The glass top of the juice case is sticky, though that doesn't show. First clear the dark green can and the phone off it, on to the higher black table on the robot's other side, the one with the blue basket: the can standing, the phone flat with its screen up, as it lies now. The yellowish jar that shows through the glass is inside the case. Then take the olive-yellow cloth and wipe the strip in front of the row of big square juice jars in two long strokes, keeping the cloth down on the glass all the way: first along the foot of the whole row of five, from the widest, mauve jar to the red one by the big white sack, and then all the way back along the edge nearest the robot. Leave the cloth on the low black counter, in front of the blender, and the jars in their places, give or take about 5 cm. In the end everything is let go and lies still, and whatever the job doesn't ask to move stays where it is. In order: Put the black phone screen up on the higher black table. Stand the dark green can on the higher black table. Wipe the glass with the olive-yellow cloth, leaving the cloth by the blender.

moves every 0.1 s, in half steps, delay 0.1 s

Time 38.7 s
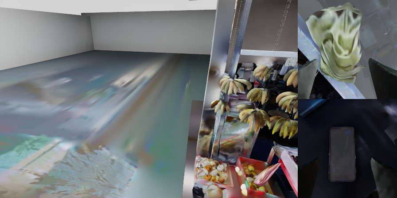C524 R999733998572548550555505416086 L873709934468588465435506576086

L506568500490498498500
L509556499493500497500
L510552497493500497500
L507548498494500500500
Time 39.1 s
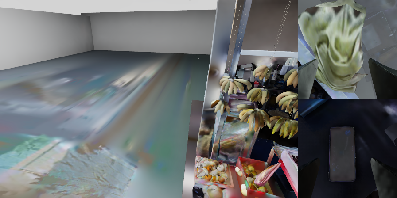C524 R999733998572548550555505416086 L873718934470588463434508575086

L510548497494500498500
L511536498494502498500
L509530499494502498500
L509530499494502498500
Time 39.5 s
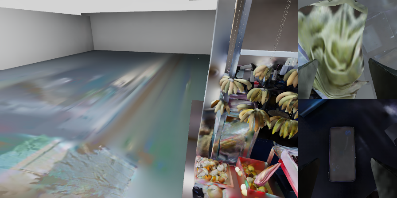C524 R999733998572548550555505416086 L873723934470588463433508574086

L507530498494502498500
L509532499494502498500
L509532499494502498500
L510534497493502497500
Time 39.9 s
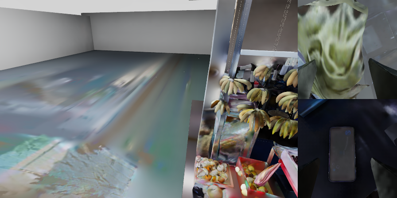C524 R999733998572548550555505416086 L872726934469588463433507574086

L510530497493502495500
L513530499493502495500
L515530499496502494500
L516530497496502494460
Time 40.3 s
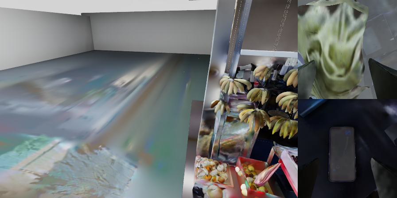C524 R999733998572548550555505416086 L872726934468587463433507574086

L518530498497502492460
L518530503498502493460
L518530509501504492460
L517532511504504491460
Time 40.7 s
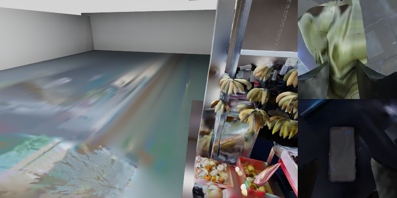C524 R999733998572548550555505416086 L871726933467585459433509573035

L519534512504504489470
L522534510504504489474
L522534510502504488475
L522536510502504488476
